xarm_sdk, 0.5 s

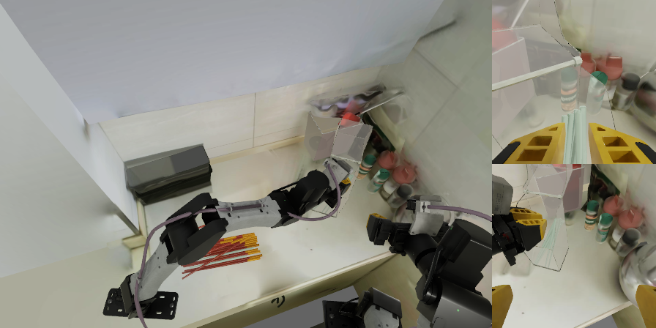R 175 -325 280, 84 0 -54, -1 -100 -1, 94. L 346 -250 179, 61 -76 -21, -77 -64 5, 16. Camera -98 12 875, 56 3 -83, 6 -100 0
right.set_servo_cartesian([175.5, -324.9, 279.8, -178.9, -57.3, -1.3])
right.set_gripper_position(850)
left.set_servo_cartesian([345.5, -250.3, 178.5, 167.4, -77.5, -38.2])
left.set_gripper_position(148)

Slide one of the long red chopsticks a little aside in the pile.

right.set_servo_cartesian([175.4, -324.7, 279.7, -178.9, -57.2, -1.3])
left.set_servo_cartesian([345.1, -248.5, 179.7, 167.9, -77.4, -38.6])
left.set_gripper_position(144)
